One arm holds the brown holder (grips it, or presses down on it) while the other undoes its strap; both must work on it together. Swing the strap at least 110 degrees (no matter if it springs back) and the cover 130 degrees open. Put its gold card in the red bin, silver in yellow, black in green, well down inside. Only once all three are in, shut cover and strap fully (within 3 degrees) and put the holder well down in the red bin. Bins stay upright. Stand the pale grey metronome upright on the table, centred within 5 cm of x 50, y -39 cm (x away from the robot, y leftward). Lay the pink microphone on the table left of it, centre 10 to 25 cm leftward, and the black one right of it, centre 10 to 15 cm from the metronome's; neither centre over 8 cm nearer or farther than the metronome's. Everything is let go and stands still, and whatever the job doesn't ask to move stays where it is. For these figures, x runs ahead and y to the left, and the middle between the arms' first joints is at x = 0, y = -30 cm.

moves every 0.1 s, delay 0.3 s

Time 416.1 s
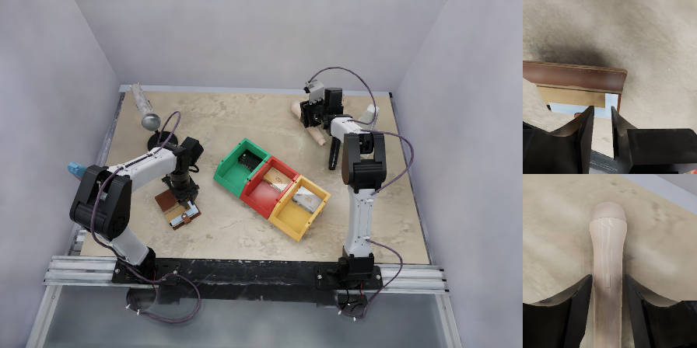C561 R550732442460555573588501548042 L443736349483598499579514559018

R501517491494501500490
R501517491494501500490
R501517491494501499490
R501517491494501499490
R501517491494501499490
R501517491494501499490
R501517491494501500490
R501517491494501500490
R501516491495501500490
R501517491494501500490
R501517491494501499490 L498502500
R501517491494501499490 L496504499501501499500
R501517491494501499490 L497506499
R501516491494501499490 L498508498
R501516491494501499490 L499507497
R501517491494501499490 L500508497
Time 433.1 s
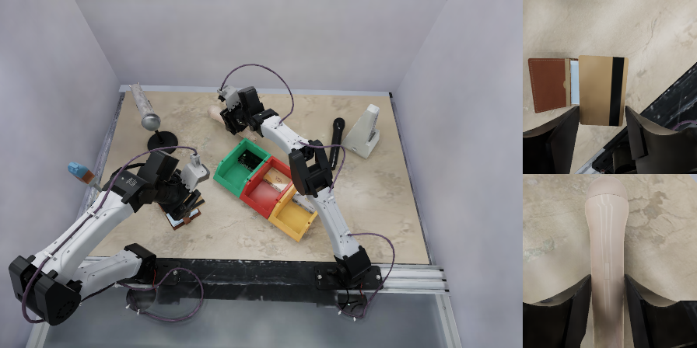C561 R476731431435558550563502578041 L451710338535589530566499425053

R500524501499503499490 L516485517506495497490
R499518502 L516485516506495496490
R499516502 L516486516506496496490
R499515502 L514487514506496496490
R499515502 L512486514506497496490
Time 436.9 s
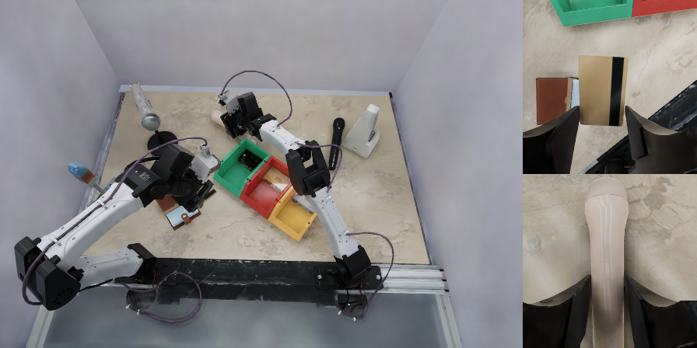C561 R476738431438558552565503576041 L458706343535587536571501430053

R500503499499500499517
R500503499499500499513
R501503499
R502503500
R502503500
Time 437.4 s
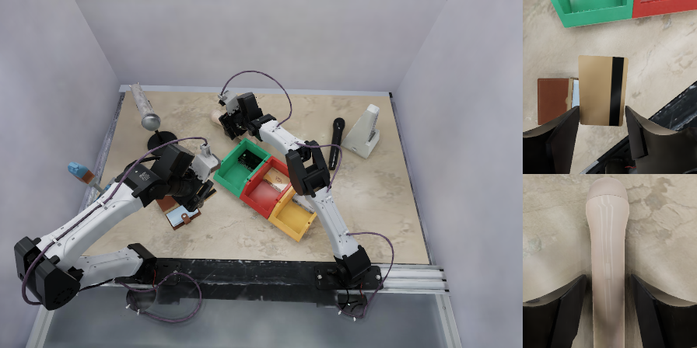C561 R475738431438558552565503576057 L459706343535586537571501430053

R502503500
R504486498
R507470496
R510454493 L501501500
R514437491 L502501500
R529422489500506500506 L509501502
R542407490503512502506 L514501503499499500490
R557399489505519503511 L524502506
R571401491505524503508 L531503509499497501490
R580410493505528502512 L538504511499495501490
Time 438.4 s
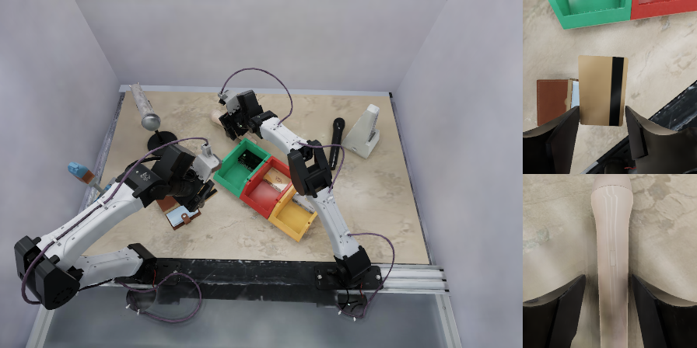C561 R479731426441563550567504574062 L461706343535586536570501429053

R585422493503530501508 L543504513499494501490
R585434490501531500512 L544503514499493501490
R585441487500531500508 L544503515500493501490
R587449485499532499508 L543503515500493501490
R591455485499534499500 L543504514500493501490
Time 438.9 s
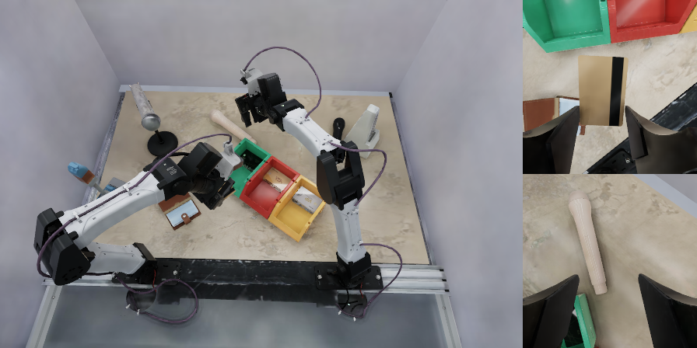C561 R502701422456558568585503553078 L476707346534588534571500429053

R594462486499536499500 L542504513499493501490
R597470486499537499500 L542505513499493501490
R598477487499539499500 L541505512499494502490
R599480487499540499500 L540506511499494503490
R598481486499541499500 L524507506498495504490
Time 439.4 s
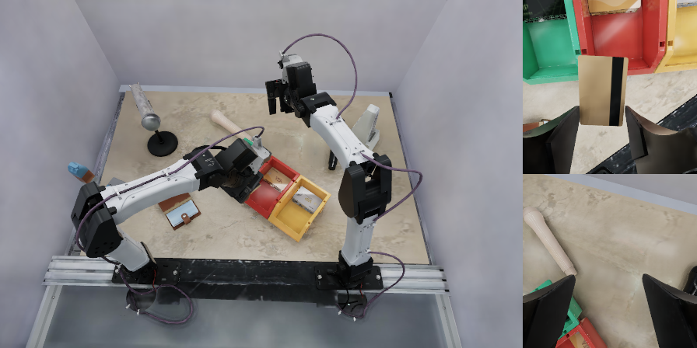C561 R531686420484558580598503517085 L496707350533588535574500433053

R598480485499541499500 L506507502498496505490
R598479483500540499500 L491507498498497505490
R597474483501540499500 L488505498499497505490
R589472486503534499500 L490504499499498504490
R581474487504527498500 L490504499499498504490
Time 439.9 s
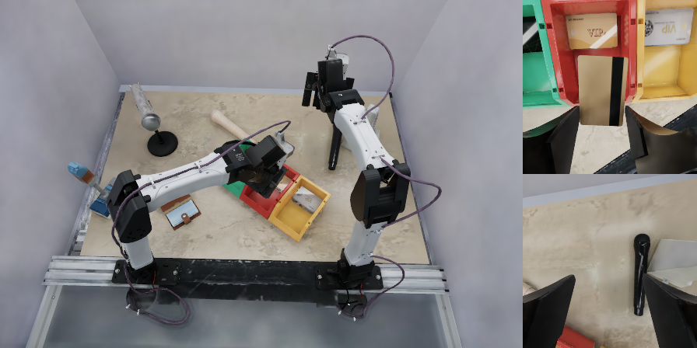C561 R563685418521561576596502472085 L509708353532587536576499435053

R570488489502517498500 L490504499499499504490
R563498489500510498500 L490504499499499504490
R543498490500505498500 L491504499499499504490
R524498492 L491504499499499504490
R507494495 L490504499499499504490
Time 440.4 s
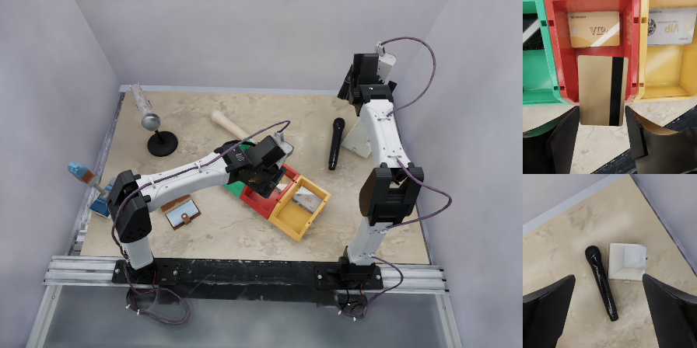C561 R592681416545559567582503443085 L508708353532587537577499436053

R502490496 L491504499499499504490
R502490496 L491504499499499504490
R502491495 L491504499499499504490
R502491495 L491504499499499504490
R503491495 L491504499499499504490
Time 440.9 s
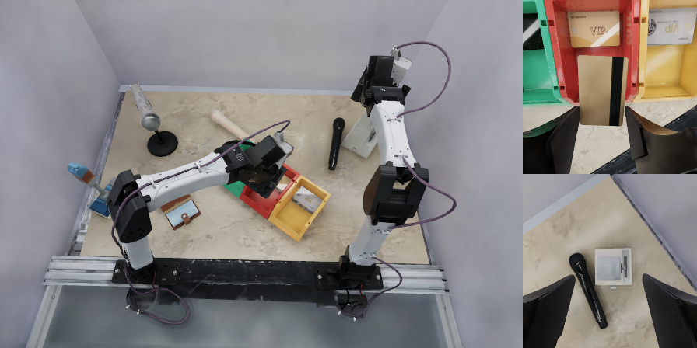C561 R598682415547559565580502440085 L508708353531588537577499436053

R503491495 L492504499499499503490
R503491495 L494503499
R503491494 L496502500
R503491494 L496502500
R503491494 L496502500
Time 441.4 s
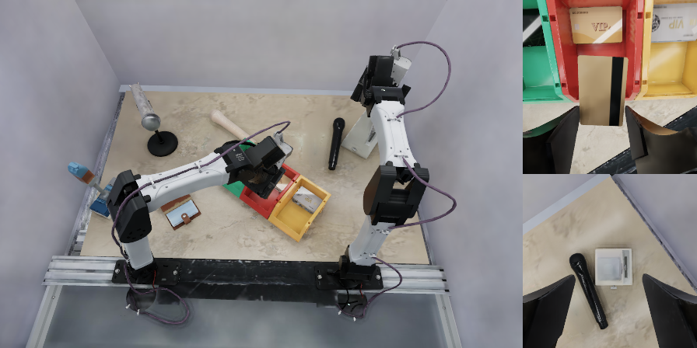C561 R598682415547559566580502441085 L507709353529588536577501436053

R503491494 L497502500
R503491495 L497502500
R502491495 L497502500
R501490496 L497502500
R501489496 L497502500
R501489496 L497502500
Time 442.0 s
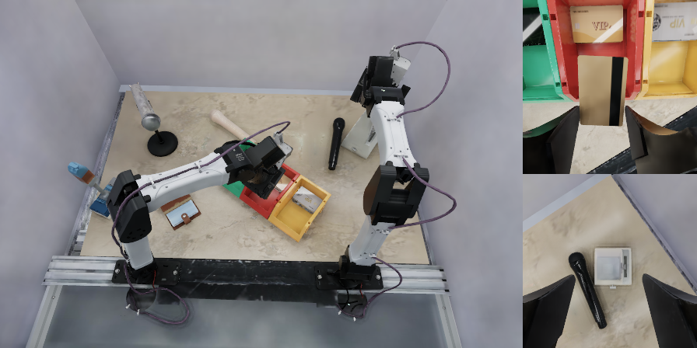C561 R598683415546560565581501442085 L507709353529588536577501437053

R501489496 L497502500
R501489496 L497502500
R501489496 L498502499
R501490496 L498502499
R501493497 L498502499
R501498499 L498502499
R501502500 L498502499
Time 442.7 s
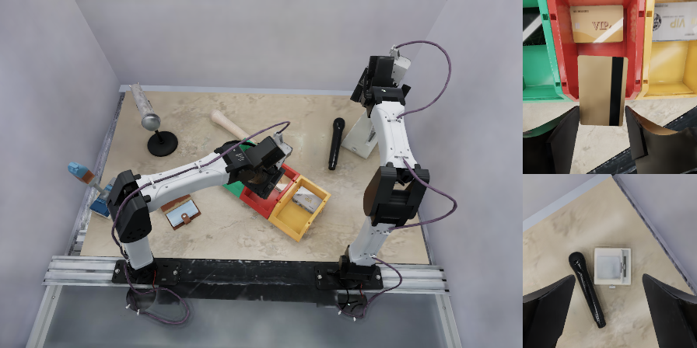C561 R597681414546559567582501442085 L507709353529588536577501437053

R501504500 L498501499
R501504500
R501504500
R501503501
R501503501
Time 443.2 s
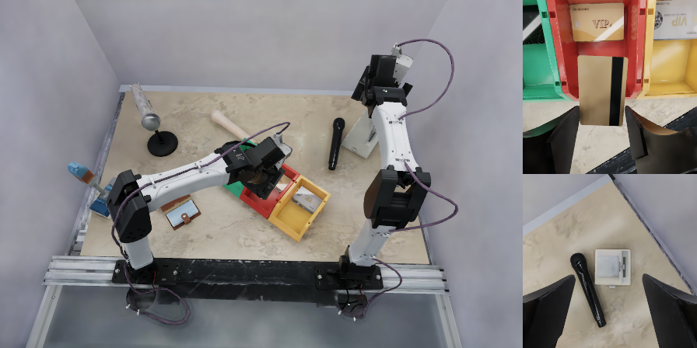C561 R597679413546558567582502442085 L506709353528589536577501437053

R501503501
R503512504 L501510502496499503490
R505520507499501501500 L502520505493498506490
R506528509 L503529507490497507490
R507531511 L505534509489497507490
R508533511 L504532506491497505490
R507535510 L505526503494499501490
R506528509 L507515501497500499490
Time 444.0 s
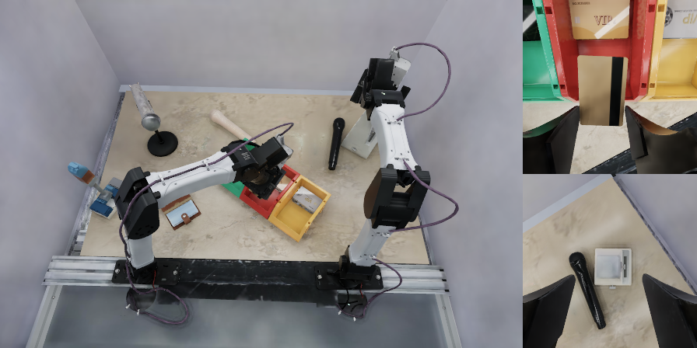C561 R598684414546558567582502443085 L506716355521593532579504438053

R505527508 L507515502498500497490
R505525508 L507519502
R505528506 L506522501
R504526505497502500500 L506518502
R504523505498502500500 L507516503
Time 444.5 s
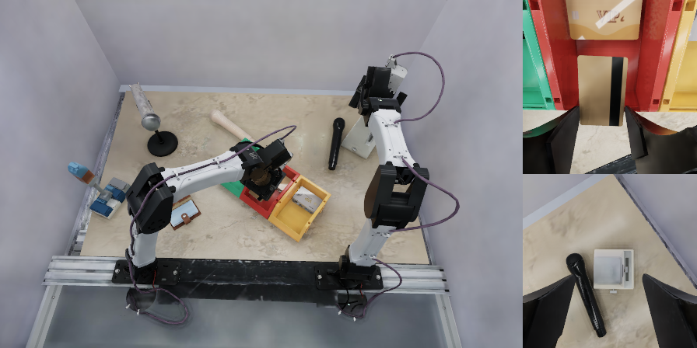C561 R598690415546557568582503443085 L506723355518594529579504439053

R504521506 L507516503
R504525505497502500500 L506518502
R504526504497502500500 L505519502
R504526504497502500500 L505520502
R504525503497502500500 L505517502
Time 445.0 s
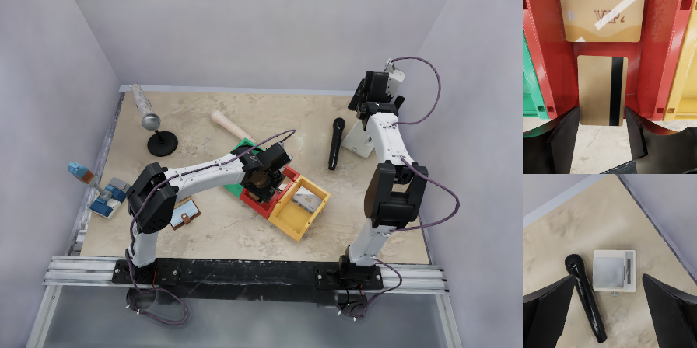C561 R598693415546557568582503443085 L506726355518594529579503439053

R504522503497502500500 L505514502
R504519503497502500500 L505511501
R504518503497502500500 L505509501
R504518503496502500500 L504509501
R504518503496502500500 L503509500
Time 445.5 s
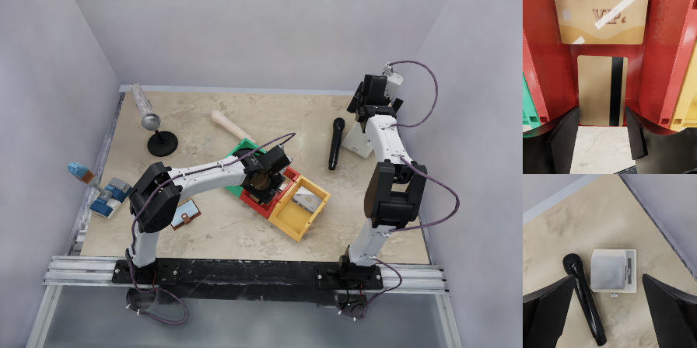C561 R599696416546556569582503443085 L506729355518594529579503439053

R504518502496502500500 L503509500
R504517502496502500500 L503509500
R504517502496502500500 L504509500
R504517502496502500500 L504509501
R504517502496502500500 L504509501
R504517502496502500500 L504509501
R504515502497502500500 L504509501
R503509501 L504509501
R503501500 L503508501
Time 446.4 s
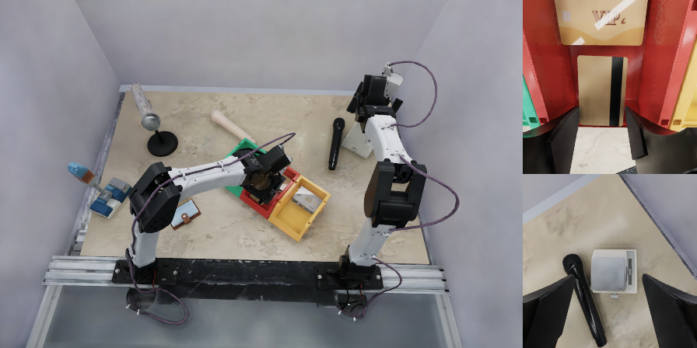C561 R599698416546558568582503442085 L507729355518594529579503439053

R503497500 L503504500
R503497500 L502500500
R503497500 L502498500
R503496500 L502498500
R503497500 L501498500
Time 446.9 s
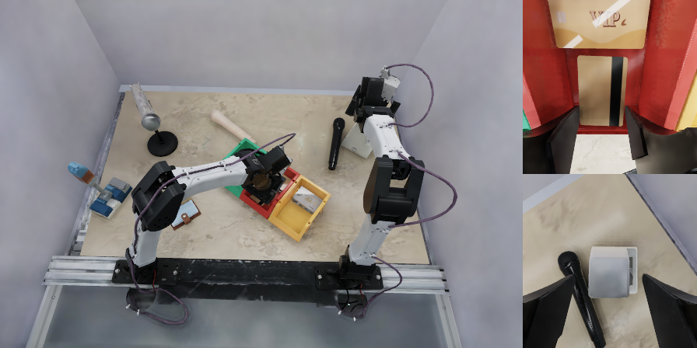C561 R599701416546559566582501442085 L507731356519594527579502439053

R503497500 L501498500
R503497500
R503497500
R503497500
R503497500
R502497500
R502498500
R501498500
R500498500
hold
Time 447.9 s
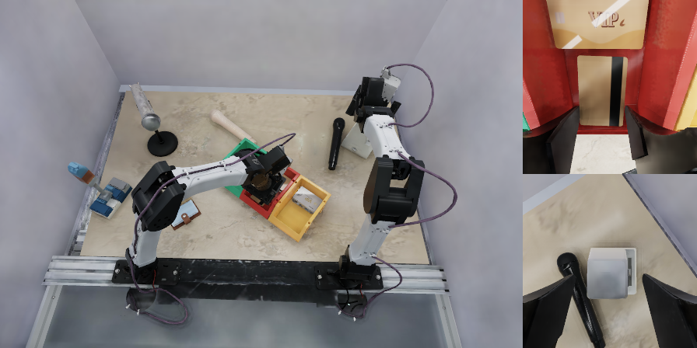C561 R599701416547559566581501442085 L507731356519594527579502439053

R500498500500500500484 L501499500500500500504
R500498500500500500484
R500498500500500500488
L501499500500500500490
hold
L501499500500500500504
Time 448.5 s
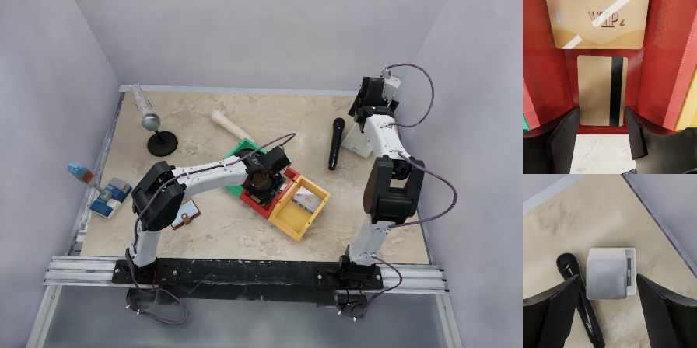C561 R599701416547559566581501441070 L507731356519594527579502439053

hold
R500498500500500500483 L501499500500500500514
R500498500500500500483
R500498500500500500488
L500499500501500500492
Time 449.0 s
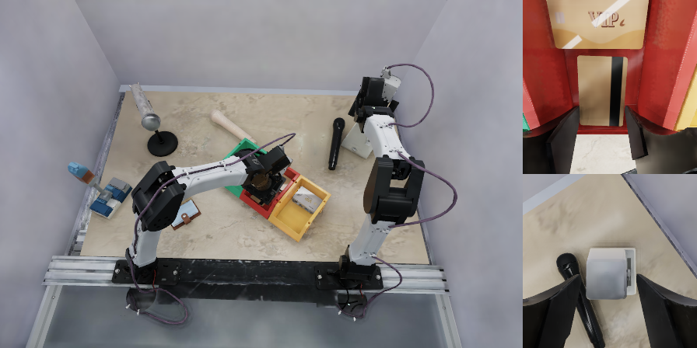C561 R599701416547559566581501441066 L507731356519594527579501439055

L499500500500500500491
L499500500500500501493
hold
hold
L499501499
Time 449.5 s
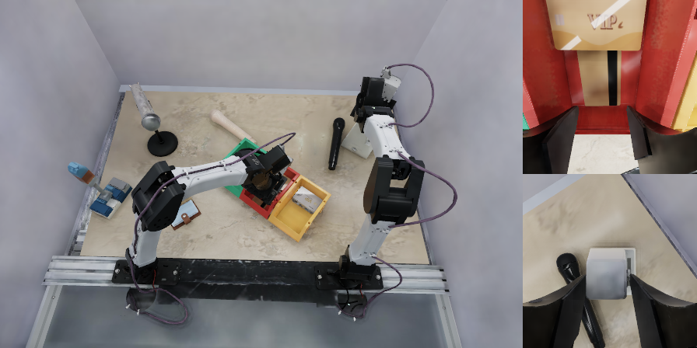C561 R599701416547559566581501441053 L508731356519594527579501439058

R500500500500500500483 L498496498500500501506
R500500500500500500483 L497489498501500500506
R500500500500500500471 L497475498502500500505
R500500500500500500474 L496461497
R500500500500500500474 L498461498503500498500
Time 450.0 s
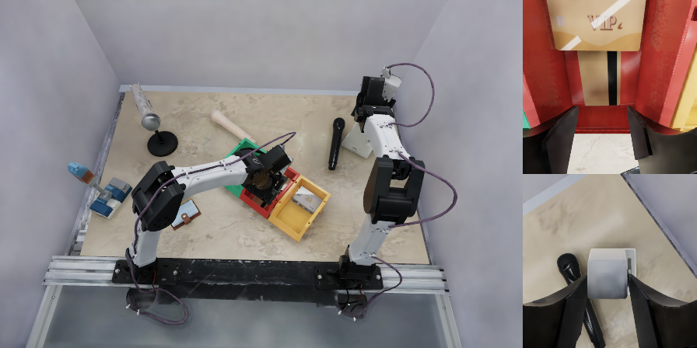C561 R599700416547559566581501441048 L508730356519594527580501439063

R500500500500500500473 L494454497504497497500
L489450494504495497500
L489454494504495498500
L483453495505488498500
L474456494504482499500
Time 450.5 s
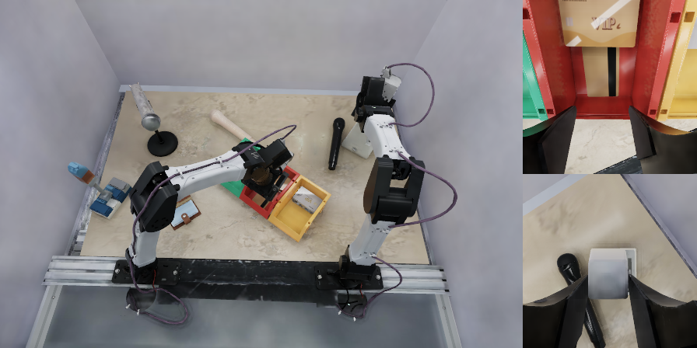C561 R599700416547559566581501441048 L507722355519594527581501441063

R502489500 L465468493501477501493
R504479501 L460478495499474501493
R506469502 L457487497497472502489
R508460505 L452496499495470503494
R505449509506499500490 L449502498494470505490
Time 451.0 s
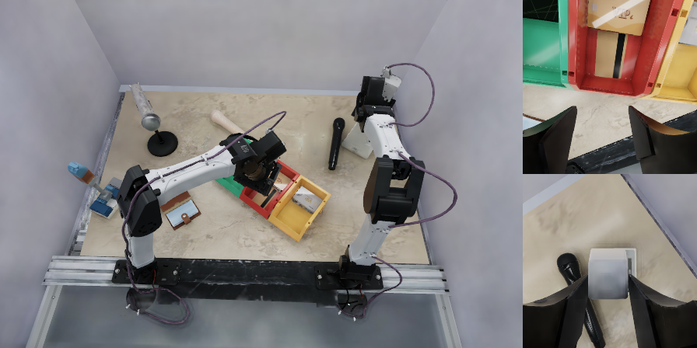C561 R600700415547560564581500441048 L501709353516594531590499456057

R501442510507498500490 L450503495493471505494
R496438509507497499490 L452501494494472505490
R492439507506497499490 L454500494494472504494
R492454505505497499490 L463499494496479504500
R487459504504496500490 L463500493495479504495
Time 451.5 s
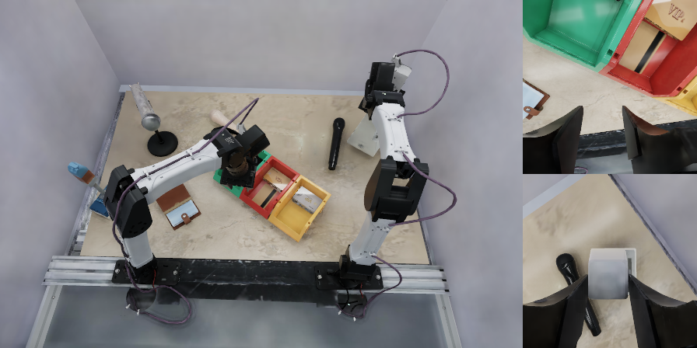C561 R602686415548562562579499439048 L487710354503596526599500489044

R483461504503496500490 L461501492494478504495
R469468505503492500490 L458502491494476504491
R455473507505488500490 L457501491493476504494
R451481506505487500490 L465499489494481503495
R447483505505486500490 L468500489494482503494
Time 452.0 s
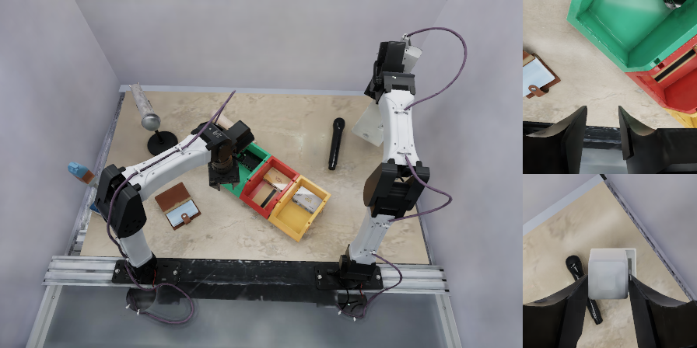C561 R601673415547562562580499440048 L475712355493598519599504517034

R448480505507485500490 L468501488493482503494
R453478505509486500490 L469501488493482503500
R449478505509485500490 L468503487494483502494
R447479504509484500490 L469505486494485502494
R450475504510485500490 L471505485494487502500
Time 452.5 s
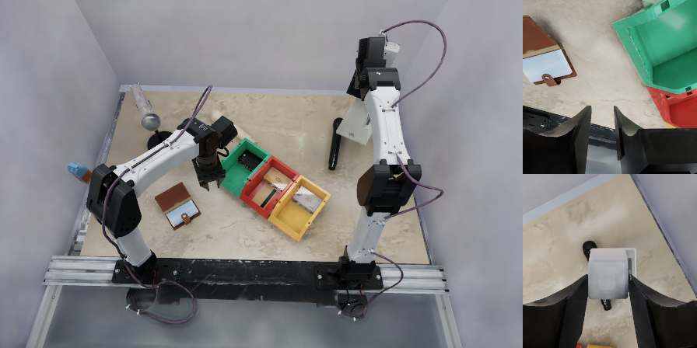C561 R584674416538565566587498451048 L465713356487599511591507540025

R448475504511484501490 L473508488495489502500
R447475504511484502490 L475511488496491502500
R450475504512484502490 L477513488496493502500
R447474505512484502490 L479515490498495501500
R445476505512483502490 L481518493500497500500
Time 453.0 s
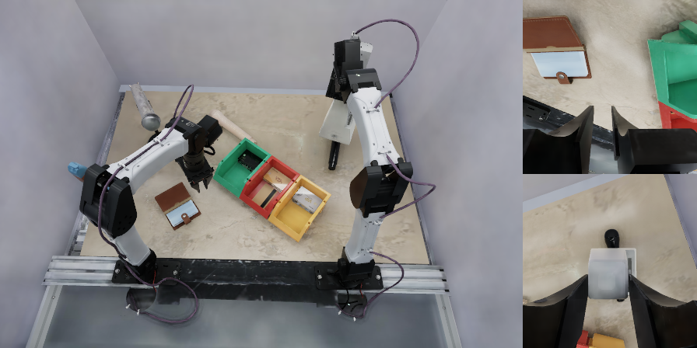C561 R568676416528567569593497465048 L456716354484599503584512554019

R449474506513484502490 L483519493
R446476507513483503490 L484520494
R445479508512483503490 L485521495
R448481508511484503490 L485520495
R445484508511484503490 L488520496
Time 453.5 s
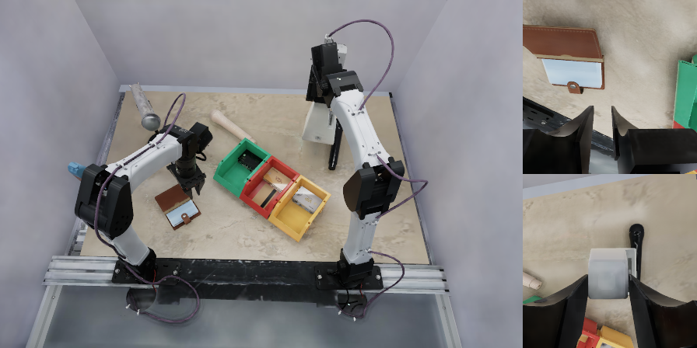C561 R551677416517566573598498479048 L449724352483598499580514559019

R442487510510483504490 L492519497
R444489512510484504490 L494518497
R443495513510484504490 L495513497
R443496513510484504490 L495508496
R453499513512487505490 L495504495
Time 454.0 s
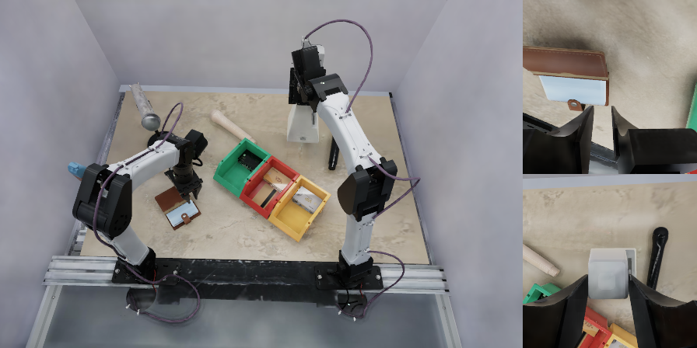C561 R536678415505566575600498494048 L447731352484599500580513559019

R462505513512489505490 L493504493
R473515513511492505490 L493504492498501502500
R481516510510494504490 L493503491497501502500
R483499511512494505490 L493503491497501502500
R482489512514494506490 L492503490497501502500
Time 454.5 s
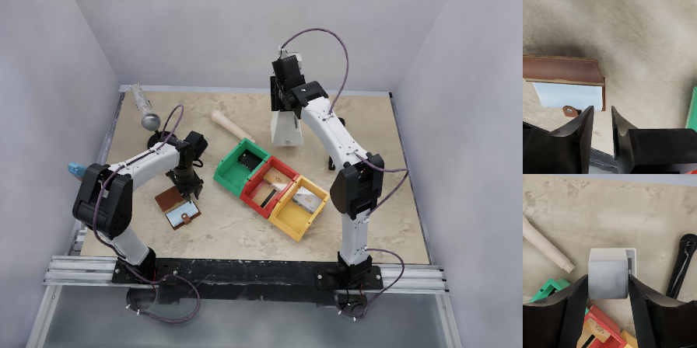C561 R525689416498567574600498504048 L447732353485599502580511559019

R482483513515495507490 L493504491497501502500
R482480512515495507490 L493504491497501502500
R484482509513495506490 L493504491497501502500
R486486505511495505490 L493503491497501502500
R486486503510495504490 L493503491497501502500
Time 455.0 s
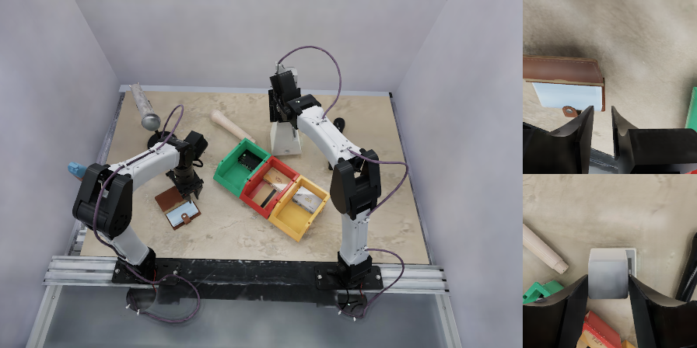C561 R524699417498567574600498505048 L447732353485599502580511559019

R487489501509495504490 L493503492
R488492500507495503490 L494503492
R488494499507495503490 L494503492
R489496498506495502490 L494503492
R489499497505495502490 L494503493
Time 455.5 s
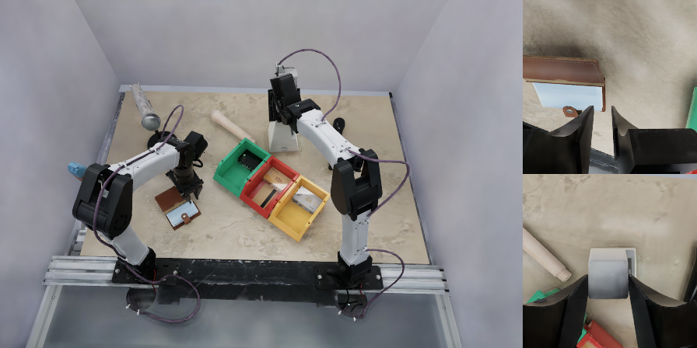C561 R524700419496563577600500505048 L447733353484599502580511559019

R489501497504495502490 L494503493
R489502496504495501490 L495502494
R490502496503495501490 L495501495
R490501495502495501490 L496501495
R490501494501495501490 L496501496
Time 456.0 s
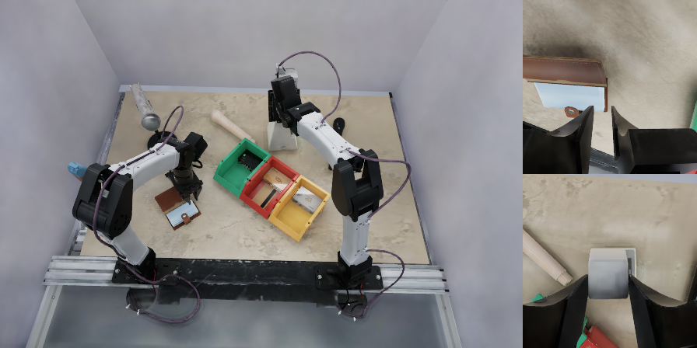C561 R523700420495560580600501505048 L446733352484599501580512558019

R490501494501495501490 L497500497
R490501494501495501490 L497500497
R490501494501495501490 L497500497
R490501494501495501490 L497500497
R490501494501495501490 L497500497
R490501494501495501490 L497499498
R491500495501496501490 L498499499
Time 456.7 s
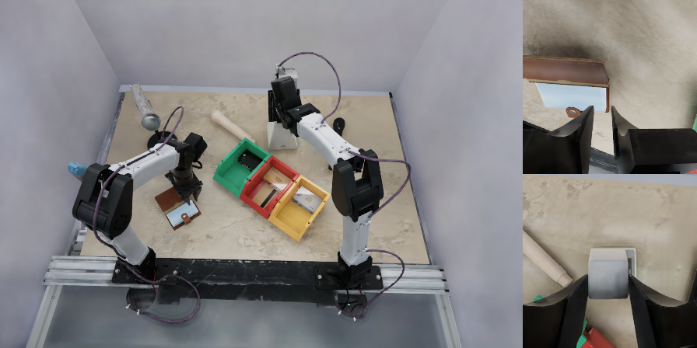C561 R523700420495560580600501505048 L446733352484599501580513558019

R492500496500497501490 L498499499
R492500496500497501490 L499499499
R492501496500497500490 L499499499
R492501496500497500490 L499499499
R492501497500497501490 L499499499
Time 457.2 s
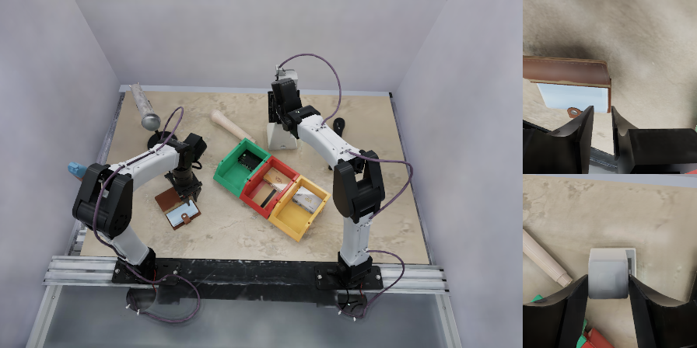C561 R523700419495559581600501506048 L446734351484599500581513558019

R493501497500497501490 L499499499
R493501496 L499499499
R493501496 L499498499
R493501497 L499499499
R492501497 L499499499
R492501497 L499498500
R493501497 L499498500
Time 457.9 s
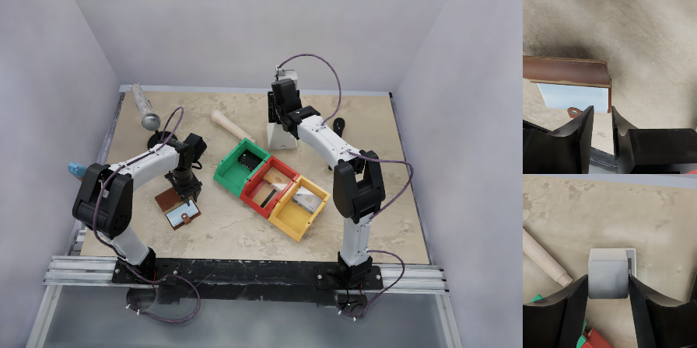C561 R523700419494558581600501506048 L446734351484599500581513558019

R493501497 L499498500
R493501497
R492501497
R492501497 L499503499
R492501497 L499509498
R492501497 L499514497
R493501497 L500517500
R493501497 L502513504503500499500
R494501497 L503509506503500499500
R496500498 L503508506503500499500
R497500498 L503507506
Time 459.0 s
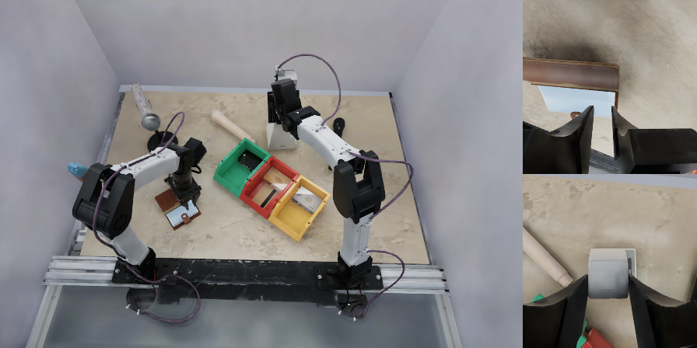C561 R522700419493558581600501507048 L444737349483598498580515557019

R497500498 L502508504
R497500498 L502507504
R497501498 L498507500
R497500498 L494507497
R497500498 L490506494
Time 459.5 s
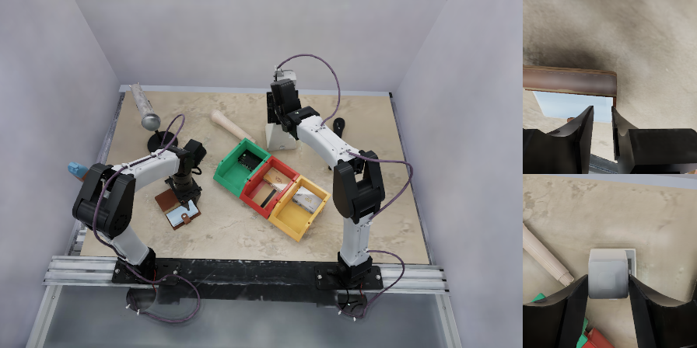C561 R522700419493558581600501508048 L445739349483599500581514558019

R497500498 L486505490499500501500
R497500498 L483504488
R497501498 L481503486497501504500
R497500498 L483503487497501504500
R498501498 L483503485496501505500
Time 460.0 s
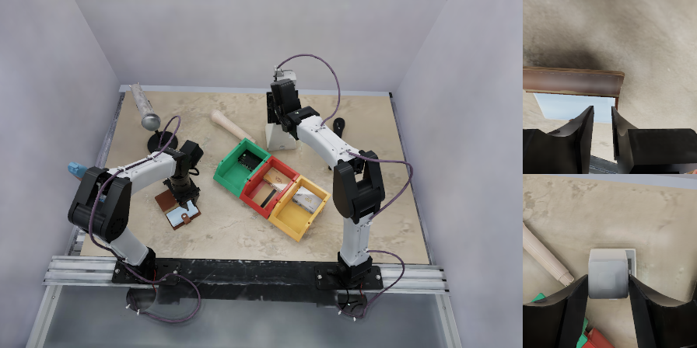C561 R522700419493558581600501508048 L443739349486599503580510559019

R498500499 L483503485496501505500
L483503485496501505500
L485503487497501505500
L486503488497501504500
L487502488497501504500
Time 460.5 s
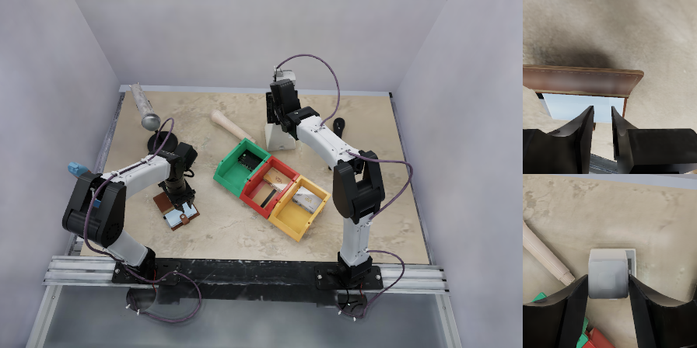C561 R522700419493558581600501508048 L440739346486599502580510559019

L486502488497501504500
L486502488497501504500
L488502490497501504500
L490502492497501504500
L492502493498501504500
